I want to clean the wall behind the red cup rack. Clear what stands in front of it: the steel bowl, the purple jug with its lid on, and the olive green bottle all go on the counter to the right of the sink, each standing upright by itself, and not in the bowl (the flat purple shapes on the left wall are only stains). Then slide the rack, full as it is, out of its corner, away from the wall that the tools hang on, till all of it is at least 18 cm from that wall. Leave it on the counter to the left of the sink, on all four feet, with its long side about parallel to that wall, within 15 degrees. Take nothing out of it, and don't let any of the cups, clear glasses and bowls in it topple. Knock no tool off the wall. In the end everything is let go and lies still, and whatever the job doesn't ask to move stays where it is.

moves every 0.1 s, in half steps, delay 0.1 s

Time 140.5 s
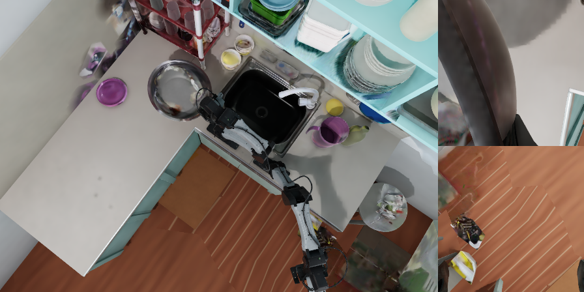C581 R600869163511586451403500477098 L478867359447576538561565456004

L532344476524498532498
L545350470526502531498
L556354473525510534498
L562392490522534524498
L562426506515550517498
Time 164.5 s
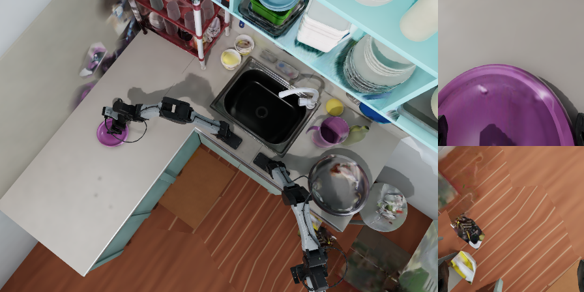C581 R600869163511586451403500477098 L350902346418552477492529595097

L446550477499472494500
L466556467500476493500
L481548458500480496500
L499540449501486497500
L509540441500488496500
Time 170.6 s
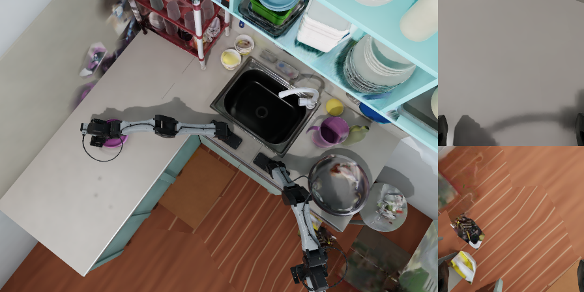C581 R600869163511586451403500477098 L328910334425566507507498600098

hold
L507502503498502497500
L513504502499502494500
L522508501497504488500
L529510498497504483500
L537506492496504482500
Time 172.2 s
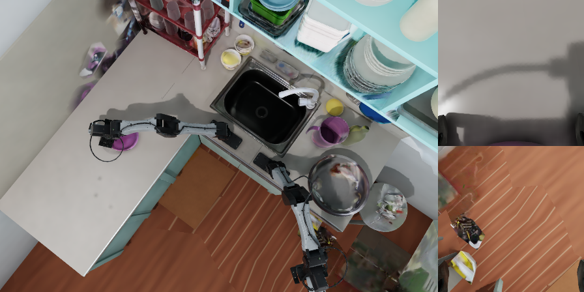C581 R600869163511586451403500477098 L346913334450586511517497598098

L572496454494506478500
L573496455495504480500
L571496455494504483500
L564496459495502484500
L557496463495502484500
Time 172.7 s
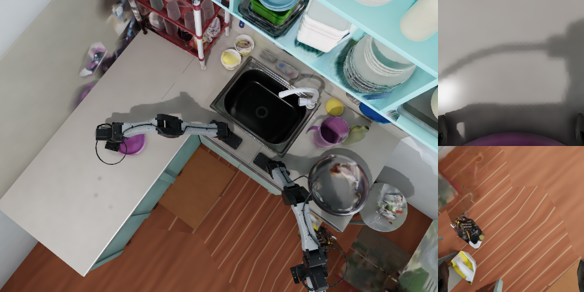C581 R600869163511586451403500477098 L358913330462592511522498598098

L542494470495500489500
L531494474498498492500
L525494475497498495500
L523494477497496495500
L523494477497496495500
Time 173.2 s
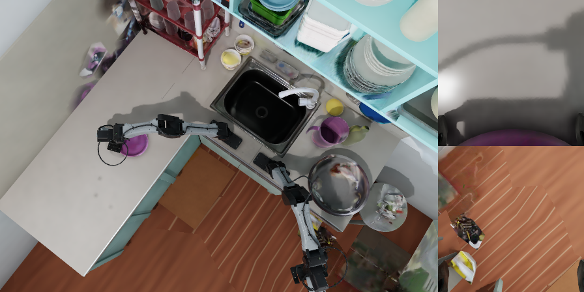C581 R600869163511586451403500477098 L361913329465593511524498597098

L522494475497496495500
L517494478
L508494483
L502494492
L500494496
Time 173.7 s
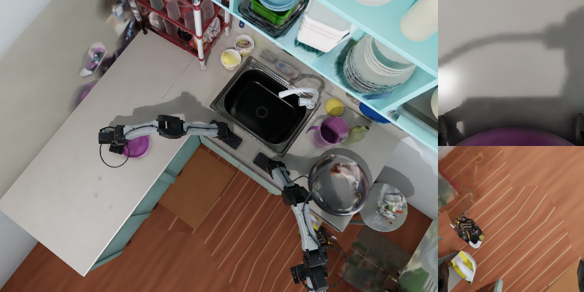C581 R600869163511586451403500477098 L364913326468594510523497597098

L498494497
L498494497
L499494498
L497494499
L497494499
L498494501
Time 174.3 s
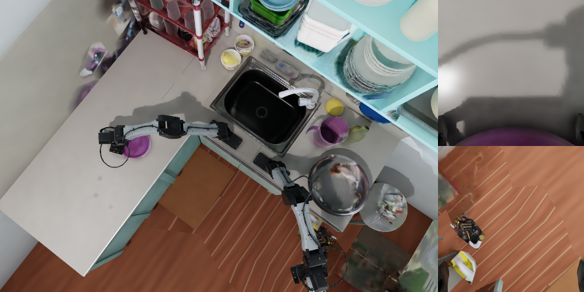C581 R600869163511586451403500477098 L364913326468594510522498597098

L496494500
L497494499
L498494501
L492476502502496503500
L489454505502490503500
L479428508501482506500
L463408513499474514500
L477434523499458517500
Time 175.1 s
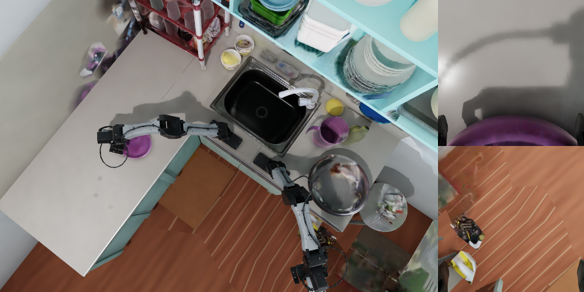C581 R600869163511586451403500477098 L365907325470595507517498598098

L497470534497446514500
L526492550496430512500
L535490554492418514500
L541486548492408517500
L539484537491400520500
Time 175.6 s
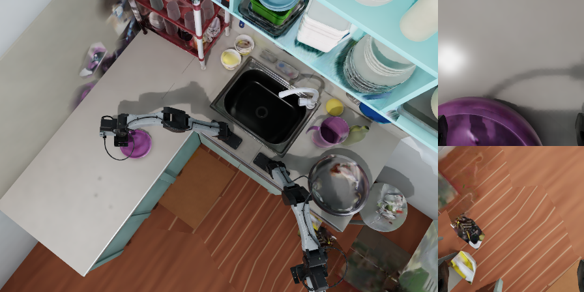C581 R600869163511586451403500477098 L369903331464593490483504598098

L539488530490396522500
L542490526488394526500
L543490525486396527500
L543490525485396530500
L532492525488400533500
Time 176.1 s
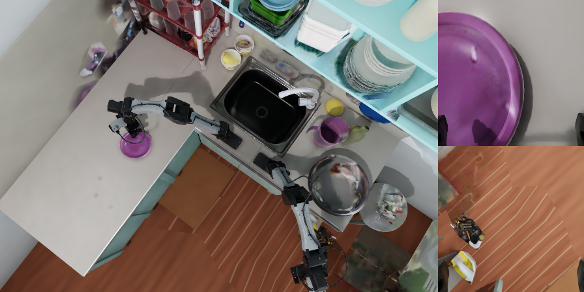C581 R600869163511586451403500477098 L381902337475589461431512571098

L518502526487406536500
L512528523488420531500
L506546522489430528500
L499558517492450521500
L492566514493464519500
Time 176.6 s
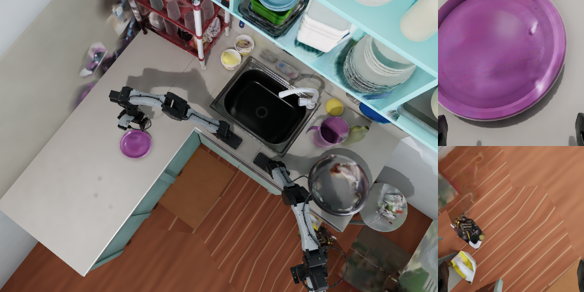C581 R600869163511586451403500477098 L388901340489582444404507528098

L491566512494476513500
L491564512494484509500
L489550513495490508500
L490536515496496505500
L490528515
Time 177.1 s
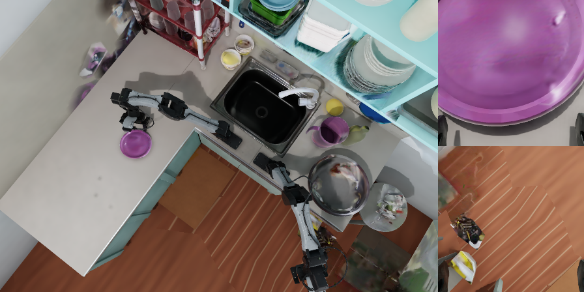C581 R600869163511586451403500477098 L389908340494580441401503514098

L490526515
L490526515
L490526515
L494524513
L496514509
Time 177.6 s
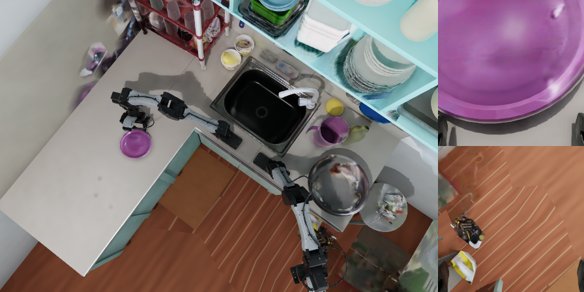C581 R600869163511586451403500477098 L388911341493580440401502514098

L495502503
L496498500
hold
hold
hold
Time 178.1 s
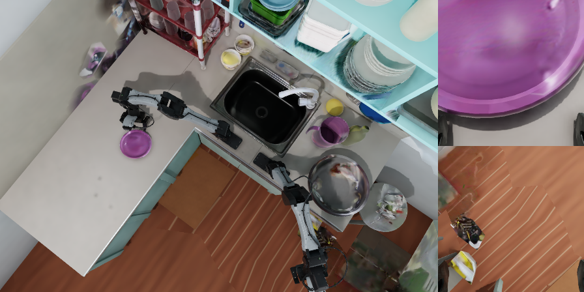C581 R600869163511586451403500477098 L388912342492579440401501514098

L505502490
L509502480
L519502470
L526494466
L527494453503500493500
L526494442504500491500
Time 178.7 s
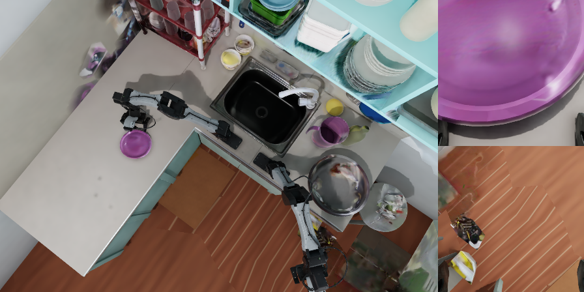C581 R600869163511586451403500477098 L388913340489578438401498514098

L521494426504500491500
L516494418505500492500
L515494409506502491500
L514494405506502491500
L515494402505504490500
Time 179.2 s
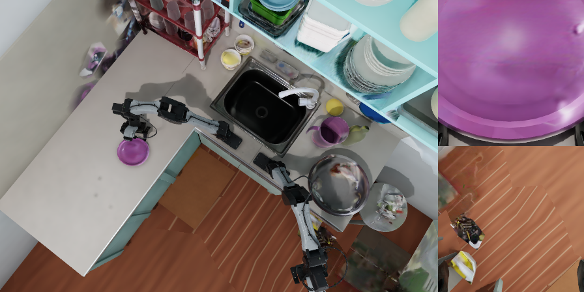C581 R600869163511586451403500477098 L388913325490577437401498513098

L514494405506504491500
L516494406506504491500
L516494406508506490500
L514494407508506490500
L515494409508506490500
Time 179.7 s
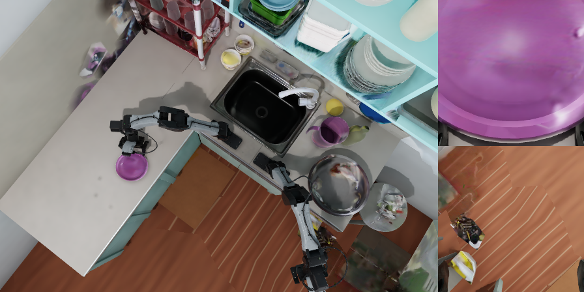C581 R600869163511586451403500477098 L387913306491577437401498512098

L515494409508506490500
L514494412508508493500
L511492411508508493500
L510492409506508491500
L507492416505508492500
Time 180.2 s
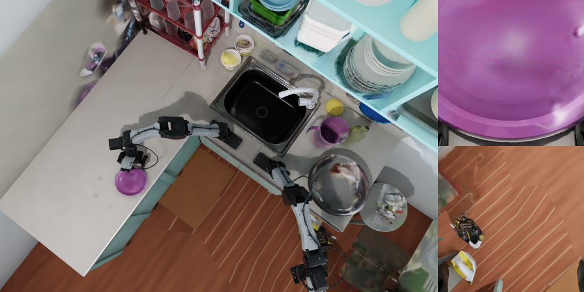C581 R600869163511586451403500477098 L388913287493578438401499511098

L498492417505508497500
L497498429505508497500
L498504438506508494500
L498506447506508494500
L498504450505508497500
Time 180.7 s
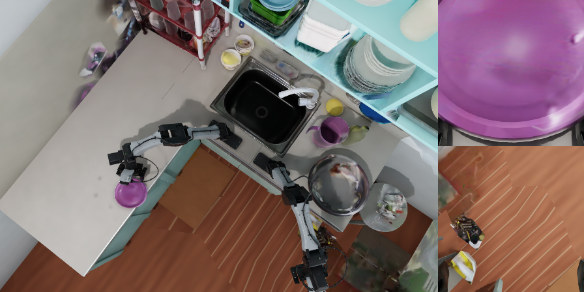C581 R600869163511586451403500477098 L388911271493579439401500511098

L499502456505508497500
L499500461503506498500
L499500472503506498500
L500502484503506498500
L499502491504504500500
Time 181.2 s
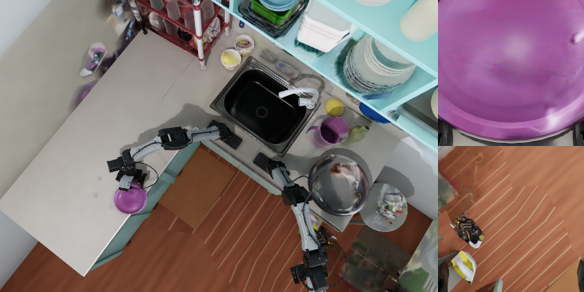C581 R600869163511586451403500477098 L388911265493579439401501513098

L499502494
L499502494
L499502494
L500502493
L501500495
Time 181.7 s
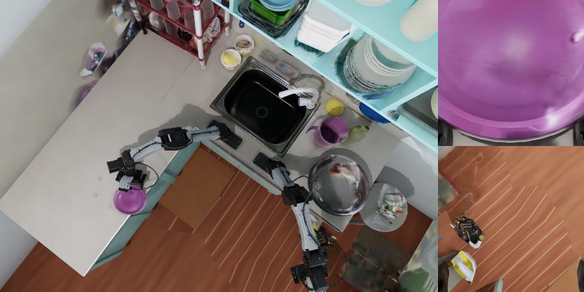C581 R600869163511586451403500477098 L388912264492580440401501514098

hold
hold
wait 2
L501500490
L503500482
L505500474
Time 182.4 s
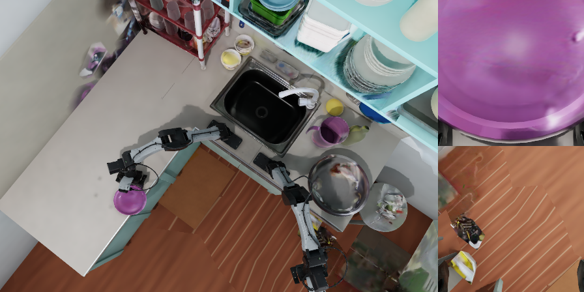C581 R600869163511586451403500477098 L388912263492580441401501514098

L506500471
L505500481
L502502492
L500482507498500504500
L499464517497500507500
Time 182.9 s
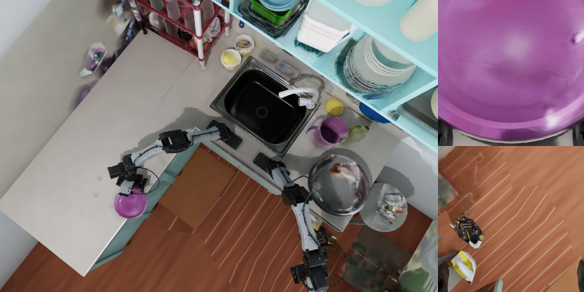C581 R600869163511586451403500477098 L388911259492580441401500514098

L503434528494498513500
L508406537491496520500
L512386528493494539491
L516378514496492554491
L535400495504490563482
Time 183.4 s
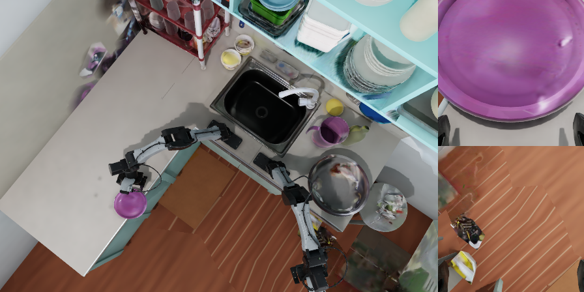C581 R600869163511586451403500477098 L389903261483577438401489514092

L548428483511492568482
L560452475516492568483
L560462480520494567491
L553460491518498568500
L548456494518500571500
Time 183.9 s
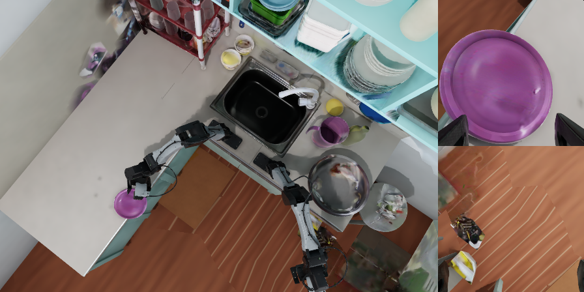C581 R600869163511586451403500477098 L397891253454562436417444507066

L547454497516502572500
L547458497514502573500
L542486500517506570500
L538514500518510564500
L526552505521514550500
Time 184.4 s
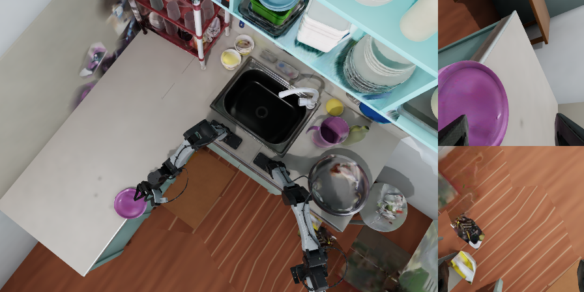C581 R600869163511586451403500477098 L406882245431530434456410505066

L518594506525518537500
L512622512527520526500
L510616513525520522500
L509602511522520521500
L508596509521520523500
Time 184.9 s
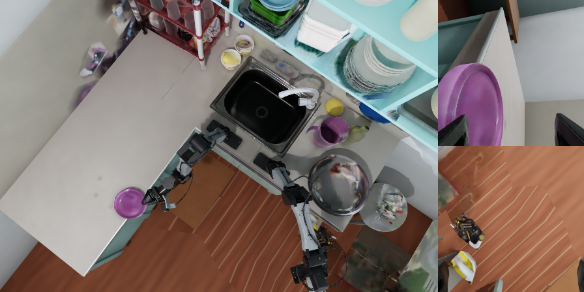C581 R600869163511586451403500477098 L410896241421513440482402503066

L505584509519518519500
L500566507516516518500
L494528509509512515500
L494506509508510509500
L495496510506508506500
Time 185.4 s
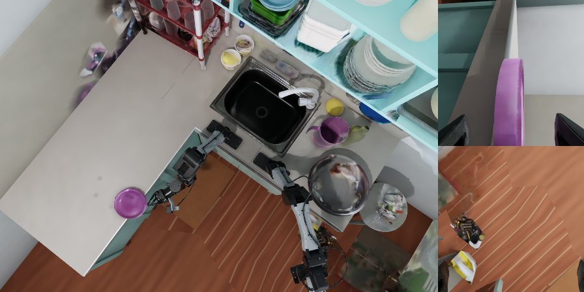C581 R600869163511586451403500477098 L412911240416508446493400497066

L495490508503506505500
L495492508502504503500
L497494507502504503500
L497494507
L499494505
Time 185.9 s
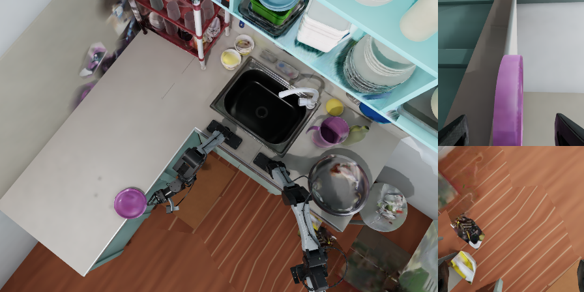C581 R600869163511586451403500477098 L411911241415507447494400495066

L499496503
L499496503
L501496502
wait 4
L485498495500504500500
L471500487499506503500
L451500478498510504500
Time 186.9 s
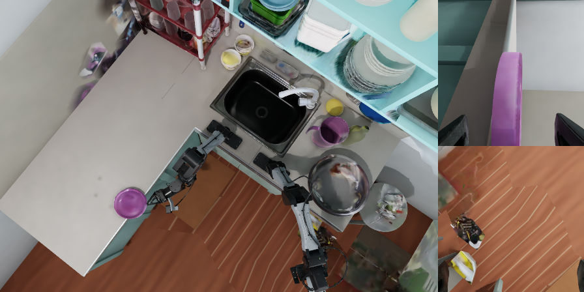C581 R600869163511586451403500477098 L410910241414507449495400495066

L440508475497512507500
L438528479501514502500
L438534484503516501500
L442528489503516501500
L445522494501514502500
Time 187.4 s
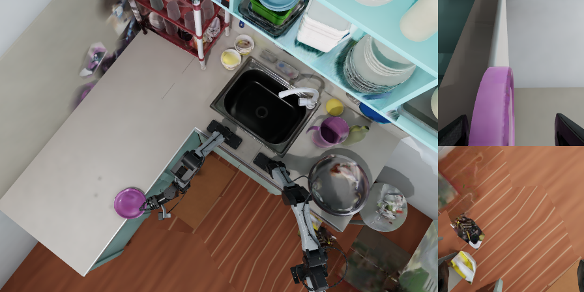C581 R600869163511586451403500477098 L401909233411501454500400499066

L460524503503510501500
L473526509504508500500
L483528510505506497500
L486526508503504498500
L486526508
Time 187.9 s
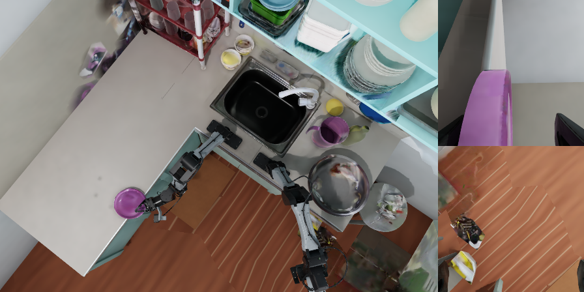C581 R600869163511586451403500477098 L396909232410499457502400499066

L488526507
L491520508
L493510504
L496502500
hold
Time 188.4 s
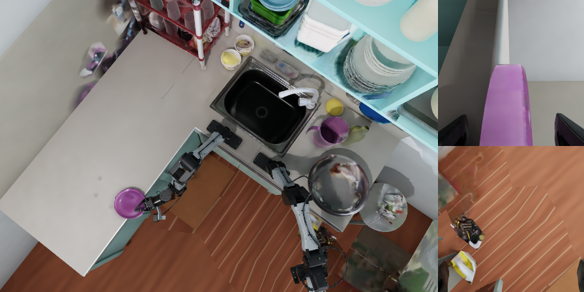C581 R600869163511586451403500477098 L395911233409500458501400498066

hold
hold
hold
hold
hold
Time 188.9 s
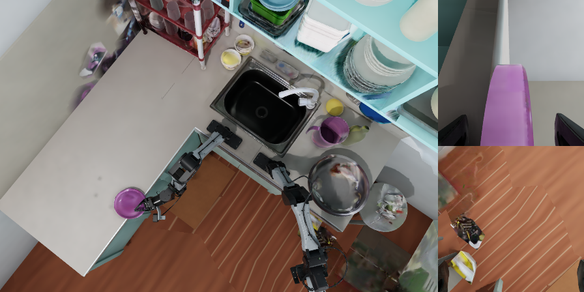C581 R600869163511586451403500477098 L395912233409500459501400498066

hold
L500500500500500500492
L500500500500500500492
L500500500500500500484
L500500500500500500484
L500500500500500500484
L500500500500500500484
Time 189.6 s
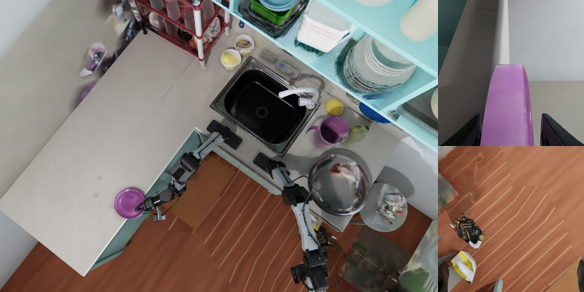C581 R600869163511586451403500477098 L395912233409500459501400498043

L500500500500500500484
L500500500500500500484
L500500500500500500484
L500500500502500499486
L500500500502500499492
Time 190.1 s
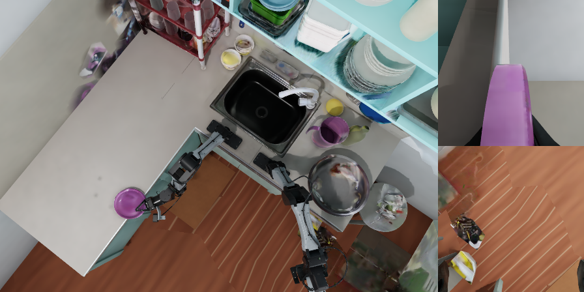C581 R600869163511586451403500477098 L395912233409500459501400498023

L500500500500500500492
L503484498500500500492
L505468497
L507450496
L510432494
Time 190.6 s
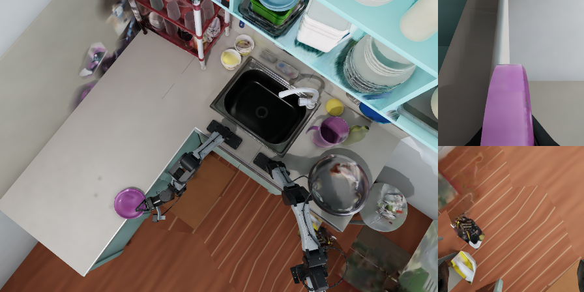C581 R600869163511586451403500477098 L394911233409501459500400497023

L511436495
L510440497494500506490
L508446498494500506490
L510450497494498506490
L509448495494498506490
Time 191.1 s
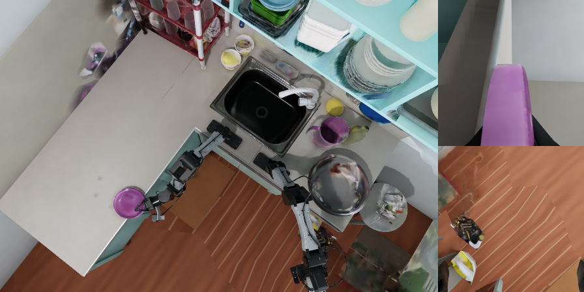C581 R600869163511586451403500477098 L394910233409504459498400494023

L509444495492498507490
L506448494492498507490
L506466494495498503490
L506488494
L507502496
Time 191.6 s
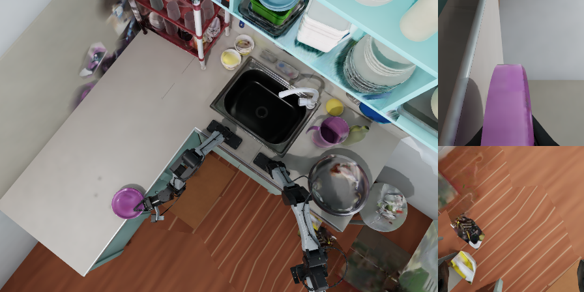C581 R600869163511586451403500477098 L395903233409501459500400498023

L505506497
L502504499
hold
hold
L507490515
L513478532
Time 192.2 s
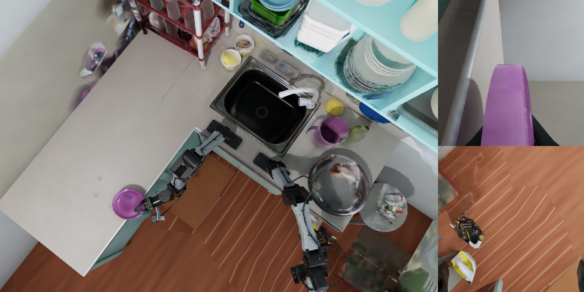C581 R600869163511586451403500477098 L396903233409501459500400497022

L523450561501500497490
L528422581
L538398605496500498490
L544392623497500495490
L554396627500500493490
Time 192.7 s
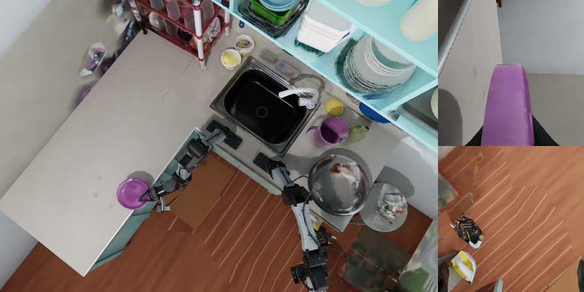C581 R600869163511586451403500477098 L404892248409506460497400494022

L562396624499498494490
L560402625498500492490
L555406628498504492490
L535418642496514493490
L520430652495520496490
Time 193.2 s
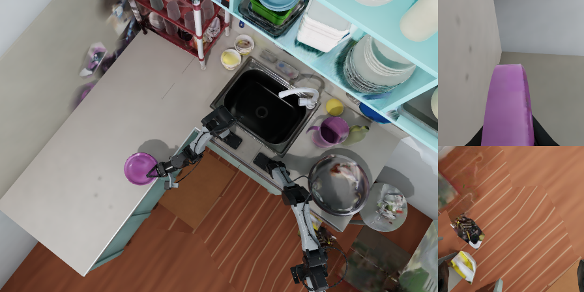C581 R600869163511586451403500477098 L417870277408513464490401491022

L506456663497530495490
L501472663498536492490
L507480665499540491490
L515482667498542489490
L530478664498544492490
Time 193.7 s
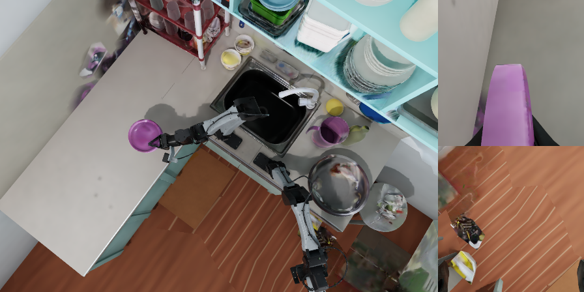C581 R600869163511586451403500477098 L420859314402517490484401494022

L541472660496546493490
L558462652495546496490
L569452648495548496490
L585436636496550500490
L596432627497550502490
